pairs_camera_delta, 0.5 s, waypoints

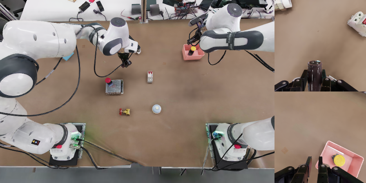R 362 -333 895, -14 3 99, 87 -48 13, 15. L -84 -191 923, 1 35 94, 60 75 -28, 29. Camera 938, -2 -32 -95

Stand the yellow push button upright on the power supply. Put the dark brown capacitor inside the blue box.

R: position x=+77 y=-1 z=+74 rotation rx=-0.3 ry=-6.7 rz=-18.3 grip=+38 | L: position x=-165 y=-58 z=+25 rotation rx=-4.4 ry=+3.2 rz=-7.3 grip=-29
